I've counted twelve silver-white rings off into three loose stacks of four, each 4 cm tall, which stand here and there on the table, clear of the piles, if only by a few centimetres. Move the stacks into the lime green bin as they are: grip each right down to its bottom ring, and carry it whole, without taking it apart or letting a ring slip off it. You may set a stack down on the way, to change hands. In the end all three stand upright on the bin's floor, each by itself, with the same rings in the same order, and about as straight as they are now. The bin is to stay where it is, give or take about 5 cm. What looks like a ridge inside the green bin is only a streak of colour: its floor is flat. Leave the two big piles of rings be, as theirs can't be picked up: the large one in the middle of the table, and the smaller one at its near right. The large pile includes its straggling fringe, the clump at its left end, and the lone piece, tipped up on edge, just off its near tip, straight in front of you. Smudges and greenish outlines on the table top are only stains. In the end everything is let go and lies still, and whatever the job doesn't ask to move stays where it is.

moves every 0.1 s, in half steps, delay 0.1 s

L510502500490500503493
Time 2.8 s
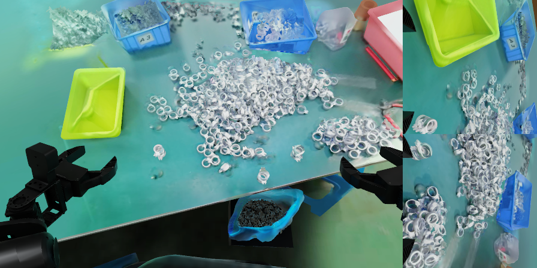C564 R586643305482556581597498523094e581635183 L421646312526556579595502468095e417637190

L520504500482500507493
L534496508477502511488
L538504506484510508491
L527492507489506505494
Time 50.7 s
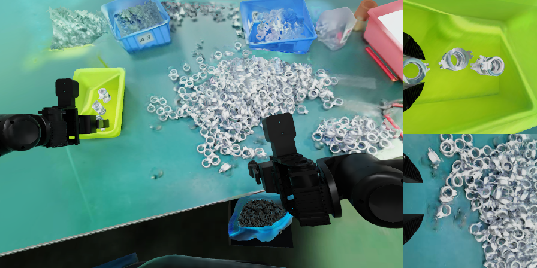C564 R528645299489587549598500521041e615566257 L401670347501587550600500498030e378561255

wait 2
L500504500
L500504500
L501504498500502500514
L501502498500502500513
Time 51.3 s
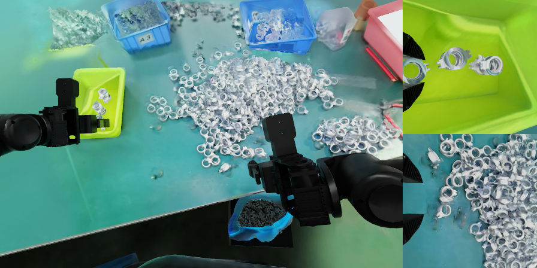C564 R528645299489587549598500521041e615566257 L401670347501586550600500497030e379561255

L500502497498500499511
L498500499500500500505
L499486502
L499472502
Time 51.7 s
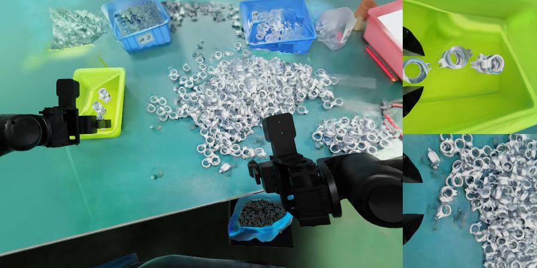C564 R528645299489587549598500521041e615566257 L402670347502587550600500496041e378561255

L498444503
L499426502
L500410500
L501404496
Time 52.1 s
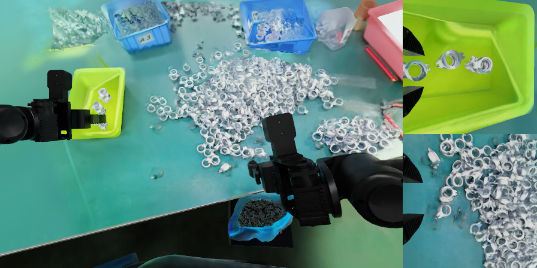C564 R528645299489587549598500521041e615566257 L401659346501587549600500496042e376558250

L501412486e475508449
L501422478e473522448
L503454490
L505478504
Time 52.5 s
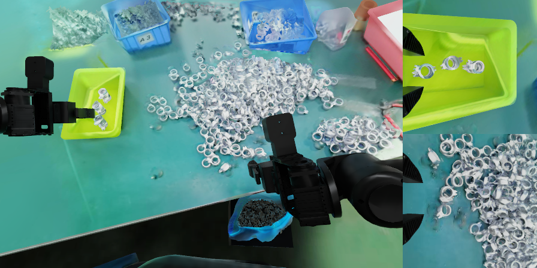C564 R528645299489587549598500521041e615566257 L401644342501587549600500497042e372558242

L502496501
hold
hold
hold
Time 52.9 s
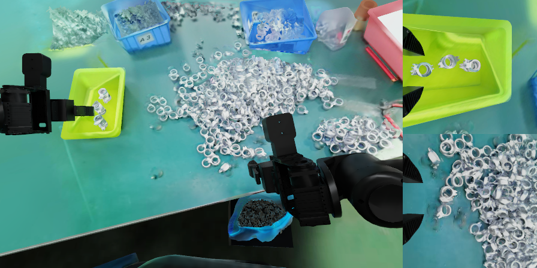C564 R528645299489587549598500521041e615566257 L401643342502587550600500496042e372558241

hold
hold
hold
hold
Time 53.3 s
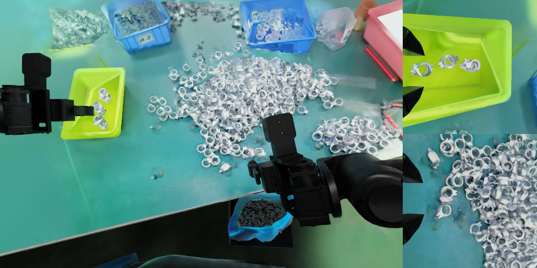C564 R528645299489587549598500521041e615566257 L401643342502587550600500496042e372558241

hold
hold
hold
hold
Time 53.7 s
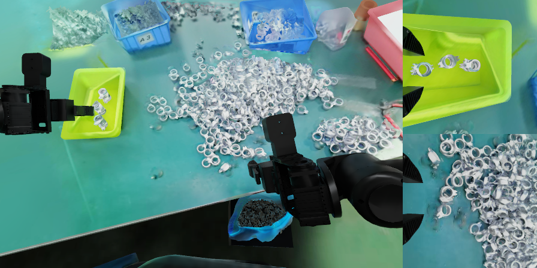C564 R528645299489587549598500521041e615566257 L401643342502587550600500497042e372558241

done
